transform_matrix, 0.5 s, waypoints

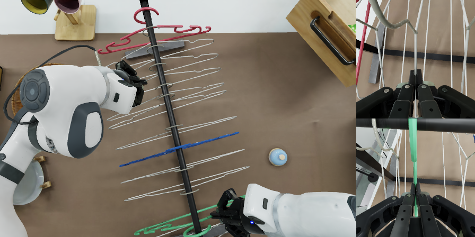R 308 -95 227, -17 57 -81, 96 28 0, 5. L 684 109 218, 32 -37 -87, -92 -33 -20, 3. Camera 467 2 874, 16 0 -99, -2 -100 0
right matrix: -0.227 0.959 -0.169 0.308 0.774 0.283 0.567 -0.095 0.592 -0.002 -0.806 0.227; gripper: 0.005
left matrix: 0.216 -0.923 0.319 0.684 -0.866 -0.332 -0.374 0.109 0.451 -0.196 -0.871 0.218; gripper: 0.003

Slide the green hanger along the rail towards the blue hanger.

right matrix: -0.191 0.970 -0.150 0.339 0.785 0.243 0.569 -0.089 0.589 -0.009 -0.808 0.227; gripper: 0.000
left matrix: 0.215 -0.923 0.319 0.684 -0.862 -0.333 -0.381 0.103 0.458 -0.193 -0.868 0.209; gripper: 0.000
